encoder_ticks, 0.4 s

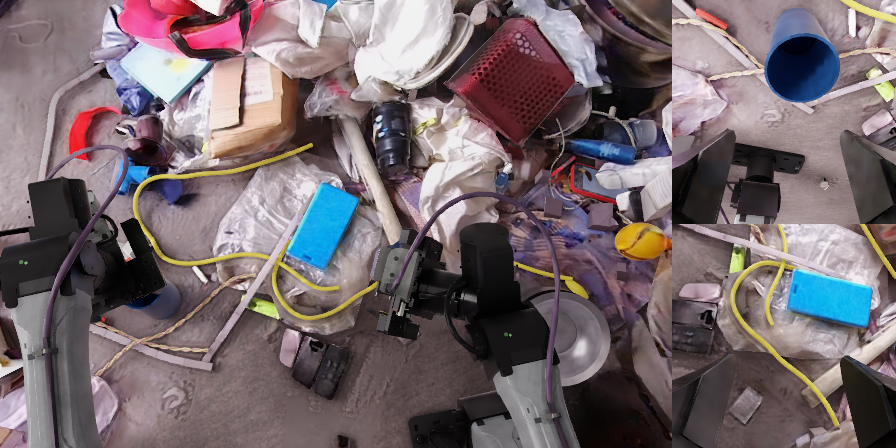R joints 2 51 41 -36 -47 -49, 229 -117 168, 45 75 -49, 89 -42 16, 86. L joints 3 87 86 -78 -3 -12, 265 244 184, 18 6 -98, 26 -96 -1, 86. Camera 60 -18 1040, 29 -5 -96, -18 -98 0
2067,2628,2513,1633,1512,1494,86,2079,3040,3023,1165,2018,1911,86

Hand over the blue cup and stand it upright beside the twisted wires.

done
